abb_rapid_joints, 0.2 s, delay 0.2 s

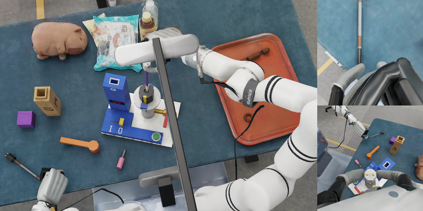R joints 107 -22 -3 -115 -32 8 27, 392 -17 430, -25 67 -70, 94 35 1, 20, tips 2 97 121, -13 117 149, -14 79 83, -30 81 74, -49 81 77. L joints 41 -103 -70 -77 28 -58 187, 213 369 65, 35 24 -91, 68 -73 7, 20, tips 3 94 118, 27 115 143, 27 71 84, 38 79 72, 51 86 60. Camera -53 46 1417, 31 -7 -95, -22 -98 0
T_ROB_R: MoveAbsJ [107.1,-21.8,-3.1,-115.1,-32.0,7.9,27.3], vmax, fine, tool0;
T_ROB_R: g_MoveTo 19.9;
T_ROB_R: Set_thumb [2.5,97.5,120.6];
T_ROB_R: Set_index [-12.5,116.7,149.3];
T_ROB_R: Set_middle [-14.4,78.7,82.8];
T_ROB_R: Set_ring [-30.3,81.0,74.0];
T_ROB_R: Set_little [-49.2,80.7,76.8];
T_ROB_L: MoveAbsJ [41.2,-102.6,-70.0,-77.3,28.2,-58.5,186.6], vmax, fine, tool0;
T_ROB_L: g_MoveTo 19.9;
T_ROB_L: Set_thumb [3.1,94.2,118.5];
T_ROB_L: Set_index [26.6,114.9,143.4];
T_ROB_L: Set_middle [27.3,71.1,84.1];
T_ROB_L: Set_ring [37.9,79.3,71.8];
T_ROB_L: Set_little [51.1,85.8,59.5];

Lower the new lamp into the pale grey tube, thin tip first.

T_ROB_R: g_MoveTo 0.0;
T_ROB_R: Set_thumb [2.5,97.4,120.8];
T_ROB_R: Set_index [-12.5,117.3,149.5];
T_ROB_R: Set_middle [-14.4,78.6,82.9];
T_ROB_L: MoveAbsJ [42.5,-106.1,-70.5,-73.4,30.1,-60.3,193.5], vmax, fine, tool0;
T_ROB_L: g_MoveTo 26.1;
T_ROB_L: Set_thumb [2.9,94.5,117.8];
T_ROB_L: Set_index [26.5,114.8,143.4];
